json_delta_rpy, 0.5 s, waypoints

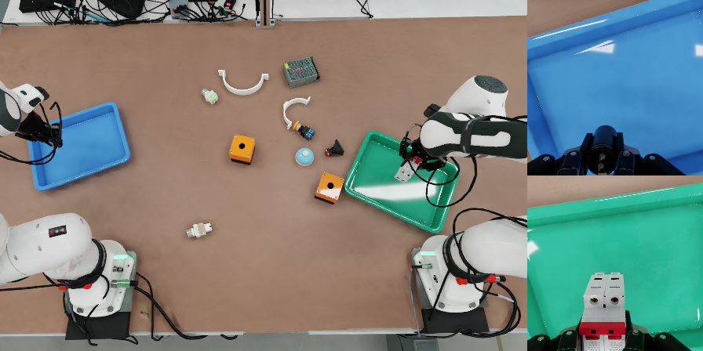R 274 -434 114, -15 10 -98, -57 -82 0, 37. L 389 722 99, -1 -1 -100, 10 -100 0, 28. Camera -91 17 1036, 35 1 -94, -1 -100 -1

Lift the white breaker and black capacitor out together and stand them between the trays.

{"right": {"position": {"x": -1.6, "y": -0.5, "z": 2.0}, "rotation": {"roll": -0.6, "pitch": -0.6, "yaw": 0.2}, "grip": 0.00}, "left": {"position": {"x": 1.3, "y": 0.5, "z": -1.3}, "rotation": {"roll": 0.2, "pitch": -0.2, "yaw": 0.0}, "grip": 0.00}}
